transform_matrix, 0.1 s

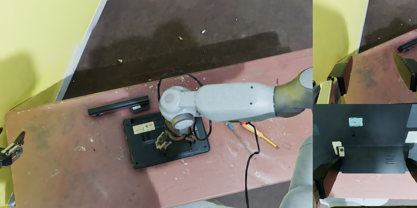R 259 -102 34, -30 -2 -95, 6 -100 1, 89. L 356 340 270, 66 -24 -71, -34 -94 0, 56. Camera 130 -7 1238, 23 -4 -97, -18 -98 0
right matrix: 0.953 0.061 -0.297 0.259 0.057 -0.998 -0.023 -0.102 -0.298 0.005 -0.955 0.034; gripper: 0.089
left matrix: 0.668 -0.336 0.664 0.356 -0.236 -0.942 -0.239 0.340 0.706 0.003 -0.709 0.270; gripper: 0.056

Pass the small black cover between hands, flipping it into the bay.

right matrix: 0.953 0.064 -0.296 0.259 0.060 -0.998 -0.022 -0.100 -0.296 0.004 -0.955 0.035; gripper: 0.077
left matrix: 0.669 -0.335 0.664 0.357 -0.235 -0.942 -0.239 0.340 0.705 0.003 -0.709 0.270
